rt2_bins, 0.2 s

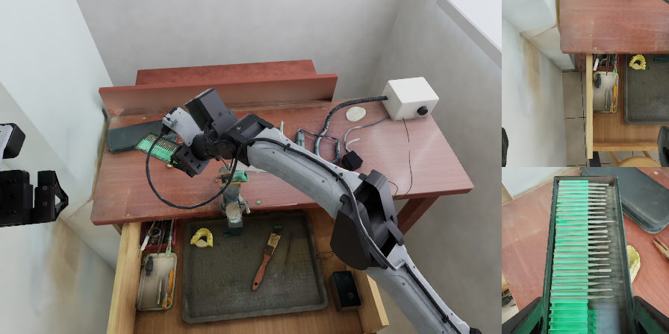R 483 154 138, 41 61 -68, 83 -56 -1, 59. L 271 348 318, 46 -1 -89, -1 -100 1, 98. Camera -2 50 727, 59 -7 -81, -12 -99 0

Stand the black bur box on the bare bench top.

0 118 145 112 126 128 119 132 128 128 128 128 128 128 0
